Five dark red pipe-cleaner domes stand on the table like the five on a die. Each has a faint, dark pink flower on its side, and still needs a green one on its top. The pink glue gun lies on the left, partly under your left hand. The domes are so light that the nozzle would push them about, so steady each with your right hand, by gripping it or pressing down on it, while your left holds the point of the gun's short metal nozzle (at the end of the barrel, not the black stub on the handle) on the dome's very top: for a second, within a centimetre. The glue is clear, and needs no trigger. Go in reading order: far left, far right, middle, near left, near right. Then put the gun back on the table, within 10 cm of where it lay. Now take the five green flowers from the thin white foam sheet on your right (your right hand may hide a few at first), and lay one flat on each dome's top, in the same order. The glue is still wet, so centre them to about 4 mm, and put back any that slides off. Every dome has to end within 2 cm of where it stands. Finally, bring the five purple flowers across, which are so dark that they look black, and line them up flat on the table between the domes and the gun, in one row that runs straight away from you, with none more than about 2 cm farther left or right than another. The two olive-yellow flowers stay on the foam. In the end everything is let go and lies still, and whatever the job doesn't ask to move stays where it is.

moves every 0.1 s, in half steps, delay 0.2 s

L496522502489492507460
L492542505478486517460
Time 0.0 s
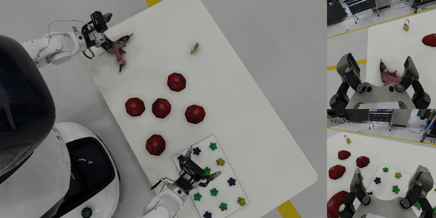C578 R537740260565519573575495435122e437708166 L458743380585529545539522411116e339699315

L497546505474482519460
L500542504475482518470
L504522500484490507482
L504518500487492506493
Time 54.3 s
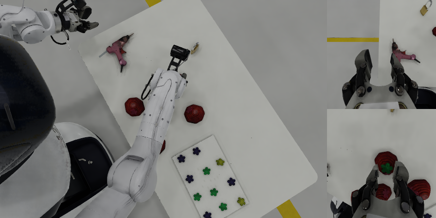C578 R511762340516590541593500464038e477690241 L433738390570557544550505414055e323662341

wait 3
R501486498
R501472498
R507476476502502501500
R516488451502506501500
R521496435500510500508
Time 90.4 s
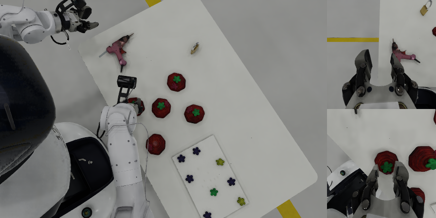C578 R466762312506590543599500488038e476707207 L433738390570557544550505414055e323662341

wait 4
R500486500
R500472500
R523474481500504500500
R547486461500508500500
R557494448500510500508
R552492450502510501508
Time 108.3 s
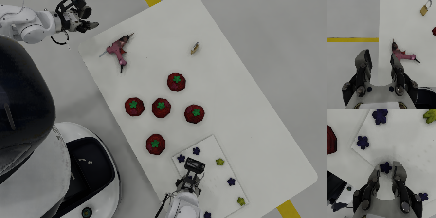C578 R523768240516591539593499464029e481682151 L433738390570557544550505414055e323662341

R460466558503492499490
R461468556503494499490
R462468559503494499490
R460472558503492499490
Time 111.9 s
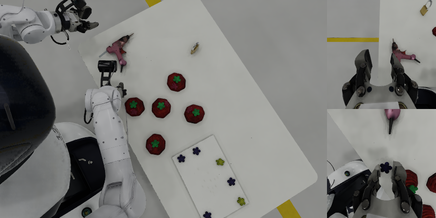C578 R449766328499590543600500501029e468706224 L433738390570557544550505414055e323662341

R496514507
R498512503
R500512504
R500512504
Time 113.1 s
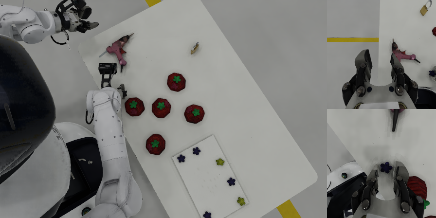C578 R448772329499590543600500502039e466707226 L433738390570557544550505414055e323662341

R502496504
R501496503
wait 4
R500486500
R500472500
R515446490500504500500
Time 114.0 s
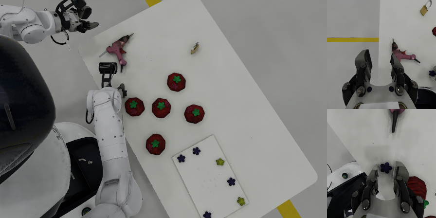C578 R448771329499590543600500502039e467706225 L433738390570557544550505414055e323662341

R531426479500508500500
R545436471501508498507
R551458466501508498507
R557482457500508500505
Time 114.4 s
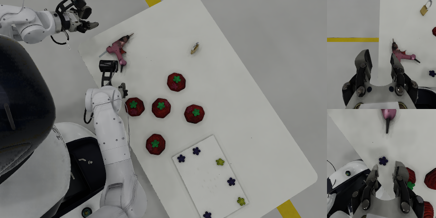C578 R453759326501590543600500498041e471706222 L433738390570557544550505414055e323662341

R557490460500508500500
R557498457500508500500
R555500456500508500500
R556502454500508500500e534490453
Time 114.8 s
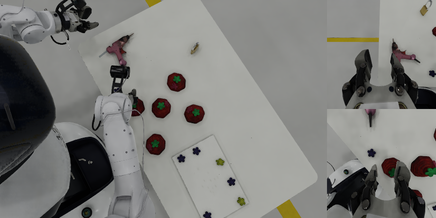C578 R466756316504590543600500491045e478705212 L433738390570557544550505414055e323662341

R555500456500508500500e534486455
R559500457499508497500
R557500457500508500500
R557502457500508500500
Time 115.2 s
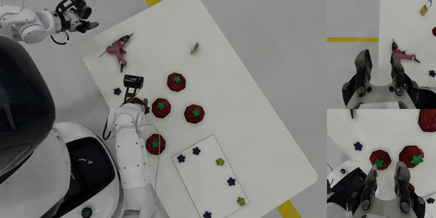C578 R477756308506590543599500486045e483703203 L433738390570557544550505414055e323662341

R557502457498508499500
R555502456498508499500
R558504455500508500500
R556508454500508500500
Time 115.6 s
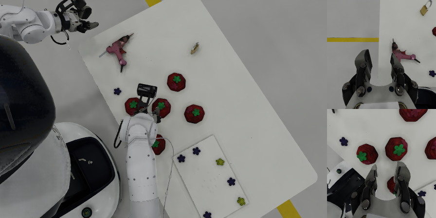C578 R488756299509590543598500480045e486701194 L433738390570557544550505414055e323662341

R558508455500508500500
R555510456500508500500
R558512455498508499500
R556516454498508499500
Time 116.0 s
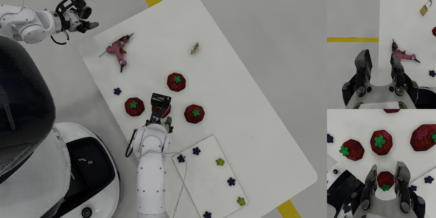C578 R499757292511590543597500475045e487699187 L433738390570557544550505414055e323662341

R557518453498510499500
R555522452497510501500
R556522454499508502500
R557524453498508499500
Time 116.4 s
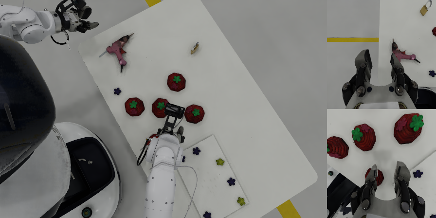C578 R509759284513590542595500470045e488697180 L433738390570557544550505414055e323662341

R558524451498510499500
R551524454497508501500
R548520459497508501500
R535516470498506499500
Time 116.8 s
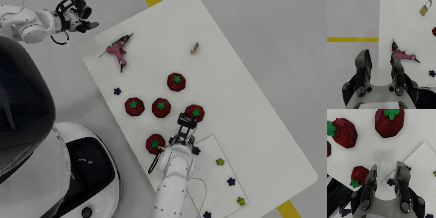C578 R522764275515590541594500465045e489694176 L433738390570557544550505414055e323662341

R528514473498504499500
R525514475
R523512477499504502500
R519508481
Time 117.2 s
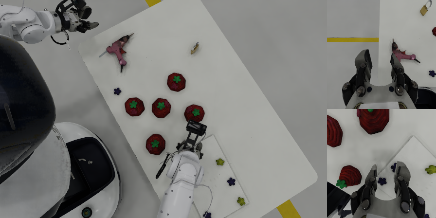C578 R526766271516590541593500463045e489693174 L433738390570557544550505414055e323662341

R515508483
R514508485
R514508485
R514506485
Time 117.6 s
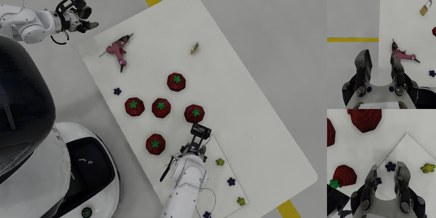C578 R529767269516590541592501462045e489693173 L433738390570557544550505414055e323662341

R516506486
R511504490
R507502493
R503502495
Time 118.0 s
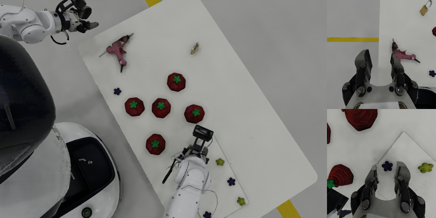C578 R531767268516590541592501462045e489693173 L433738390570557544550505414055e323662341

R504502493
R504502493
R502502497
hold
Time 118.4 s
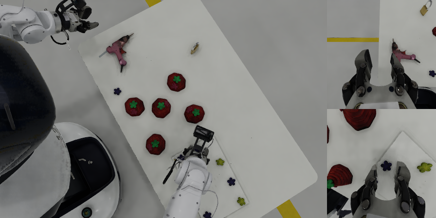C578 R532768267516590540592500461045e489692173 L433738390570557544550505414055e323662341

hold
R498508499
R498512499
R497518498
R495514501500500500500
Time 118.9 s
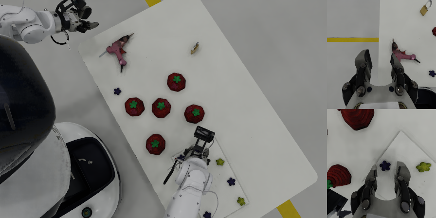C578 R532768267517590540592500461045e489693173 L433738390570557544550505414055e323662341

R495514501
R495516501
R495512501500500500473
R495506501499500502473
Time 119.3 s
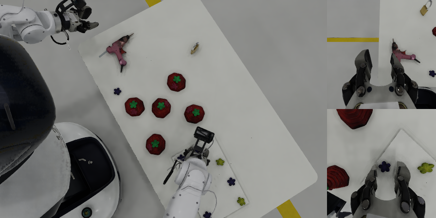C578 R532771267517590540592500461045e489693173 L433738390570557544550505414055e323662341

R496502502499500502482
R496502502500500500490
R496502502500500500490
R495502501500500500490
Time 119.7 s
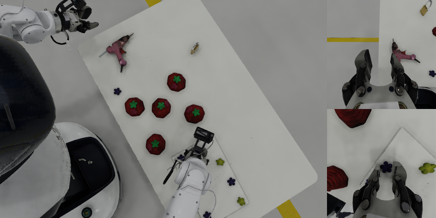C578 R532771267518590540592500460029e489693173 L433738390570557544550505414055e323662341

R495502501
R495502501
R497502501
hold
R497488501
R497474501
R485470517500498500490
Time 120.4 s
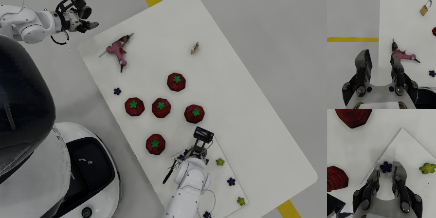C578 R531771267517590540592500461029e489694173 L433738390570557544550505414055e323662341

R472470534501496498490
R458472549501494498490
R454474549501494498490
R456474548503494499490
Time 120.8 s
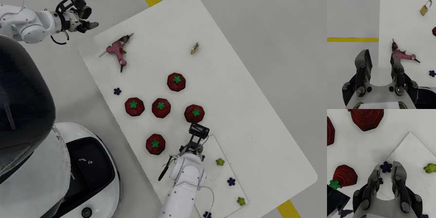C578 R525766272516591539593500463029e489694175 L433738390570557544550505414055e323662341

R455474547503494499490
R457474547501494498490
R456474548501492498490
R456476548501492498490
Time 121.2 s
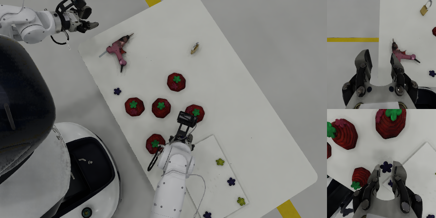C578 R515762282514590541594500467029e488696180 L433738390570557544550505414055e323662341

R455478547501494498490
R455482547501494498490e490516539
R456484548500494500490e490516539
R455486547502494501490
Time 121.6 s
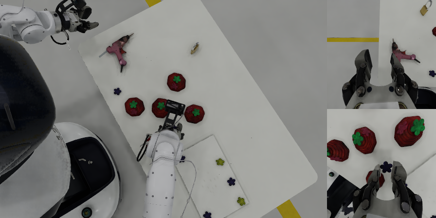C578 R505759291513590541596499472029e488699187 L433738390570557544550505414055e323662341

R457488547
R456492546500496500490
R455494547500494500490
R457496547501494498490
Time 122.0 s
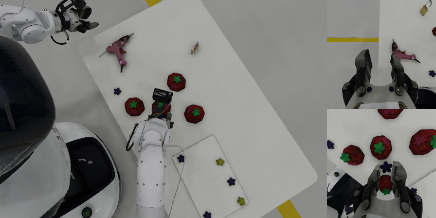C578 R494757301510590542597501476029e486702196 L433738390570557544550505414055e323662341

R456498546501494498490
R456500546498494499490
R456500546498494499490e498496550
R459500545501494498490e497494547
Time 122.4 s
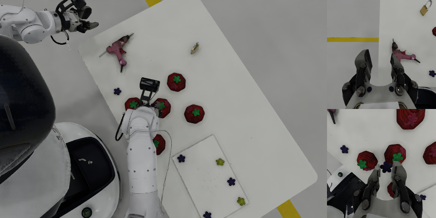C578 R483756310508590542598500481029e483703205 L433738390570557544550505414055e323662341

R459502545501494498490
R457508547500496500490
R457512547500496500490
R461518544499494497490
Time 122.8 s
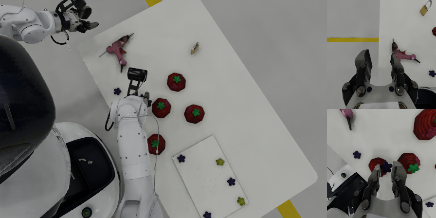C578 R473757320506590543599501485029e480703215 L433738390570557544550505414055e323662341

R462522543499494497490
R464530539500496500490
R471532532500496500490
R481526519
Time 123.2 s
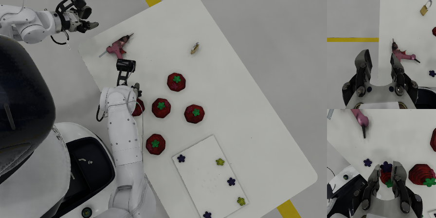C578 R463761329505590544599500489029e475703224 L433738390570557544550505414055e323662341

R488522516
R489522514
R490522513
R492518509
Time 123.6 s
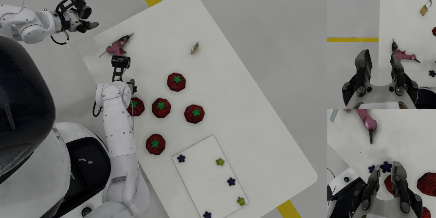C578 R459766333504590544600500490029e471703228 L433738390570557544550505414055e323662341

R500510504
R501510503
R502512504
R501514503
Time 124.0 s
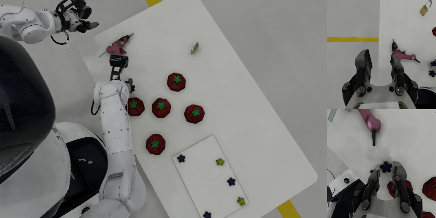C578 R457769335504590544600500490029e469703230 L433738390570557544550505414055e323662341

R502514501
R502510501
R503510502
R504506500500498500514
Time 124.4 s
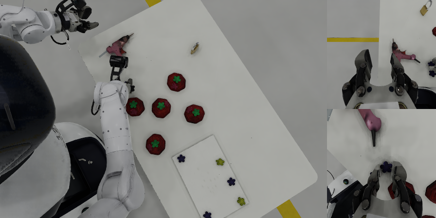C578 R457772335504590543600500490029e468703231 L433738390570557544550505414055e323662341

R504502500498498499511
R507500500498500499507
R506498501
R506498501
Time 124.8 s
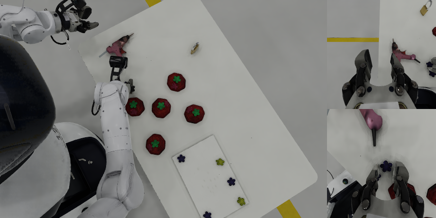C578 R457772335504590543600500491039e467703231 L433738390570557544550505414055e323662341

R506498501
R504500500
hold
hold
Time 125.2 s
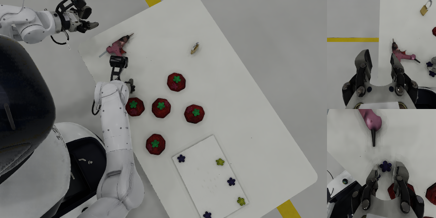C578 R457772335504590543600500491039e468703231 L433738390570557544550505414055e323662341

hold
R502486501
R502472501
R515446483503504499500
R529428464503506499500
R538438457503506499507
R536452456503506499507
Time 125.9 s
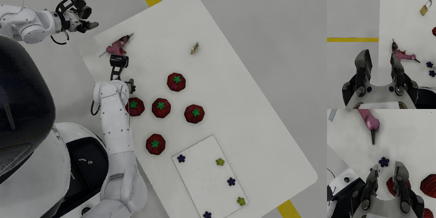C578 R460763331505591542599500489039e472703227 L433738390570557544550505414055e323662341

R538474448500506500505
R540482450502504501500
R541492448502506501500
R539496444
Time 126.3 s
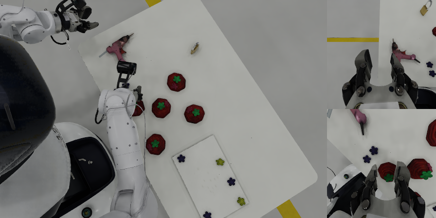C578 R470756320507590543599500484045e479703215 L433738390570557544550505414055e323662341

R537498443500506500500
R539498444500506500500
R538500446499506502500e524488445
R541500445e524486445
